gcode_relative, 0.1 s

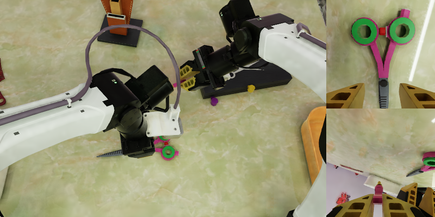R 348 -71 116, -6 74 -67, -90 -33 -29, 7. L 219 23 61, 3 -19 -98, -99 -16 0, 36. Camera 2 3 707, 42 -4 -91, -2 -100 4

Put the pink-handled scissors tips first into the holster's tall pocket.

T1 G91 G1 X-1.0 Y-0.4 Z-0.5 A0.0 B0.0 C0.0 S0.0
T2 G91 G1 X0.0 Y0.0 Z0.0 A-0.1 B-0.1 C0.1 S35.7
